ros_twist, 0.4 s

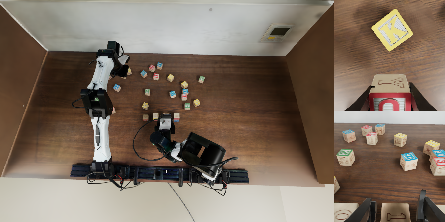R 287 -23 87, 97 3 -25, 4 -100 1, 43. L 550 246 61, 22 -4 -97, -22 -98 -1, 30. Camera -9 -43 933, 36 2 -93, 4 -100 0

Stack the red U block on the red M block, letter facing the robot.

right_twist: {linear: {x: -0.017, y: -0.068, z: 0.059}, angular: {x: -0.01, y: 0.17, z: 0.01}}
right_gripper: {position: 0.044}
left_twist: {linear: {x: -0.040, y: -0.014, z: 0.003}, angular: {x: 0.02, y: 0.03, z: -0.41}}
left_gripper: {position: 0.019}
